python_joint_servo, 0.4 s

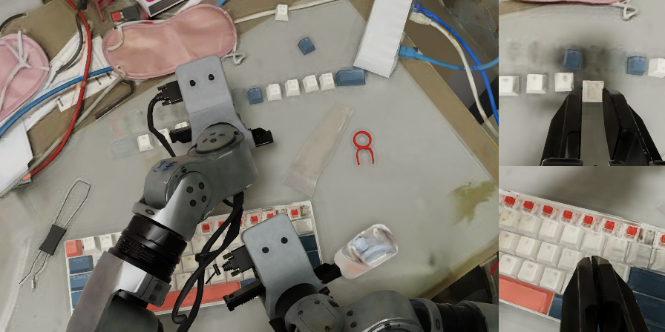R joints -22 -32 49 -39 73 32 -71, 208 -44 42, 67 16 -73, 15 -99 -9, 0. L joints -70 2 -41 40 -83 33 55, 377 -53 36, 57 -14 -81, -6 -99 13, 15. Camera 118 -5 715, 27 -9 -96, -31 -95 0
right.servo_j([-0.381, -0.564, 0.849, -0.689, 1.277, 0.555, -1.231])
right.gripper.move(0.000)
left.servo_j([-1.224, 0.038, -0.715, 0.701, -1.443, 0.581, 0.953])
left.gripper.move(0.015)

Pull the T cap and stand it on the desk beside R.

right.servo_j([-0.387, -0.568, 0.846, -0.685, 1.308, 0.571, -1.245])
left.servo_j([-1.268, 0.001, -0.741, 0.880, -1.396, 0.538, 0.816])
left.gripper.move(0.000)
